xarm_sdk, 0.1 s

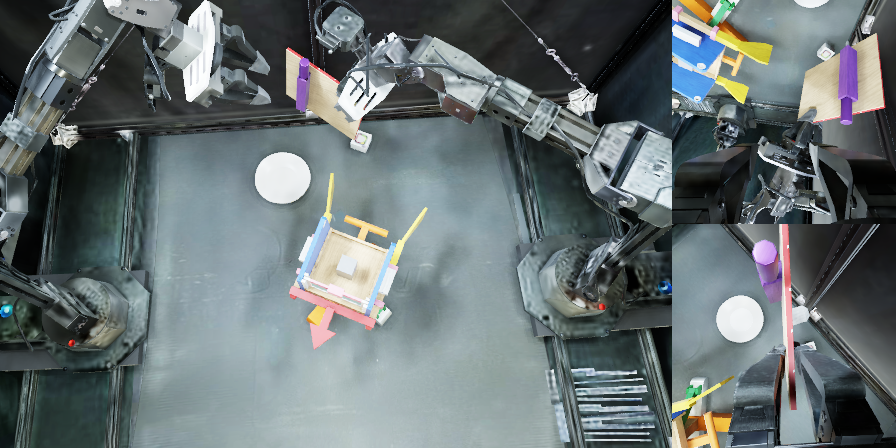R 317 -41 269, 37 47 -80, 78 -62 -1, 6. L 263 81 387, -5 -64 -77, 99 6 -11, 46. Camera -160 -4 981, 32 -1 -95, -7 -100 -1
right.set_servo_cartesian([317.4, -40.5, 269.3, -179.4, -36.7, 51.2])
right.set_gripper_position(72)
left.set_servo_cartesian([262.7, 81.1, 386.8, -171.6, 39.1, 98.7])
left.set_gripper_position(572)

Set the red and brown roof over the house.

right.set_servo_cartesian([316.8, -48.9, 285.1, -193.2, -35.5, 68.5])
right.set_gripper_position(0)
left.set_servo_cartesian([251.3, 72.1, 398.4, -170.9, 37.4, 97.1])
left.set_gripper_position(573)
